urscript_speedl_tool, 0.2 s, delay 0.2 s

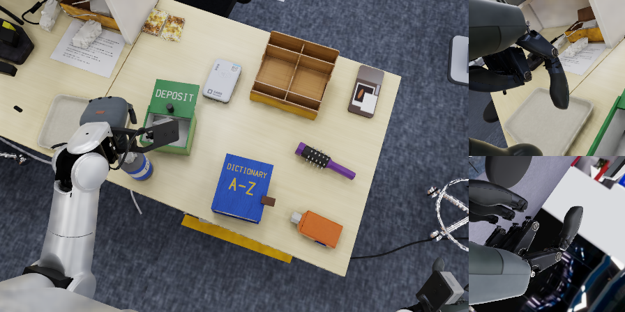R 470 674 -14, 31 21 93, 70 -71 -7, 102, tips 22 85 51, 6 197 128, -22 86 78, -43 102 81, -63 119 75. L -226 688 272, 1 100 2, 8 2 -100, 38, tips 20 -59 61, 15 -141 139, -18 -102 59, -38 -117 64, -56 -130 67. Camera 851, 0 96 30, 100 0 0

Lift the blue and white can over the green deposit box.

speedl(in_tool([0.000, 0.000, 0.000, 0.00, 0.00, 0.00]), a=5) # right
rq_move(0) # right
set_thumb([0.000, 0.000, 0.000]) # right
set_index([0.000, 0.000, 0.000]) # right
set_middle([0.000, 0.000, 0.000]) # right
set_ring([0.000, 0.000, 0.000]) # right
set_little([0.000, 0.000, 0.000]) # right
speedl(in_tool([-0.027, 0.029, 0.017, -0.02, 0.05, -0.08]), a=5) # left
rq_move(140) # left
set_thumb([0.000, 0.000, 0.000]) # left
set_index([0.000, 0.000, 0.000]) # left
set_middle([0.000, 0.000, 0.000]) # left
set_ring([0.000, 0.000, 0.000]) # left
set_little([0.000, 0.000, 0.000]) # left
